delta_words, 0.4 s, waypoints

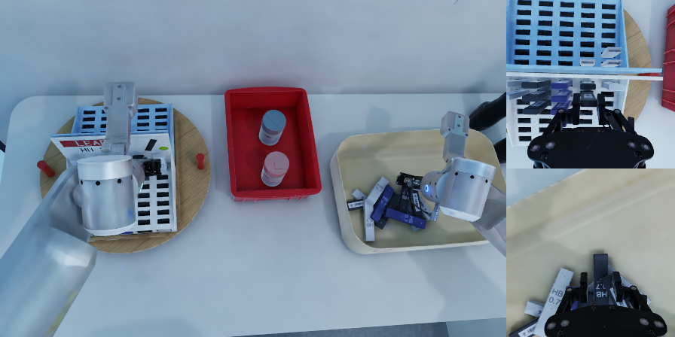R 416 816 291, 14 92 36, 96 -3 -28, 30. L -135 703 272, -5 87 49, 100 0 10, 19. Camera 868, 9 93 36, 100 -10 0

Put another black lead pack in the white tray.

R right 2 down 10 tipaway 1 tipright 1 close 1 L down 10 tipaway 0 close 11
